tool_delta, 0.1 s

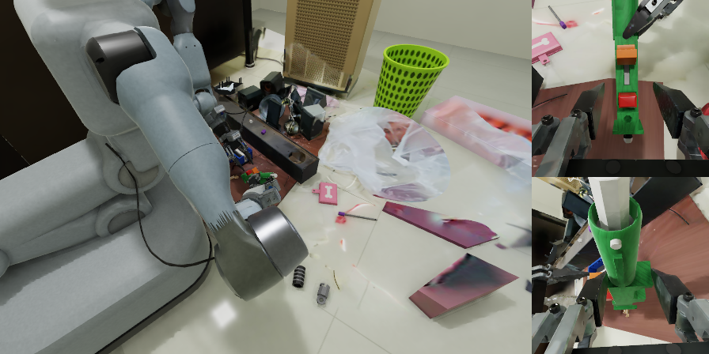R -18 727 660, 11 44 89, 44 78 -44, 43. L -76 717 724, 58 58 -57, -71 1 -70, 47. Camera 893, 0 74 68, 100 0 0

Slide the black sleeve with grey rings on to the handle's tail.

R500503499499500500457 L498500507499500499501
